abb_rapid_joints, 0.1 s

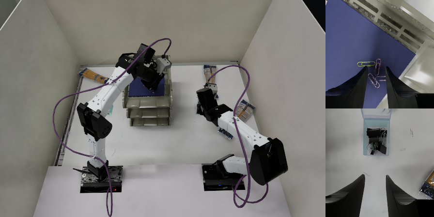R joints 25 72 47 -25 25 25, 308 -228 141, 71 -13 -69, -17 -99 1, 29. L joints -34 114 124 -66 12 21, 379 30 251, 32 -48 -82, -84 -54 -1, 25. Camera -169 -6 968, 50 0 -86, -2 -100 -1
T_ROB_R: MoveAbsJ [24.5,71.8,47.5,-25.4,24.9,24.6], vmax, fine, tool0;
T_ROB_R: g_MoveTo 29.1;
T_ROB_L: MoveAbsJ [-33.9,113.7,123.8,-66.3,12.3,20.7], vmax, fine, tool0;
T_ROB_L: g_MoveTo 24.9;

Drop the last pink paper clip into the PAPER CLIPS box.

T_ROB_R: g_MoveTo 28.8;
T_ROB_L: MoveAbsJ [-33.9,114.3,122.2,-66.0,12.2,20.7], vmax, fine, tool0;
T_ROB_L: g_MoveTo 20.0;
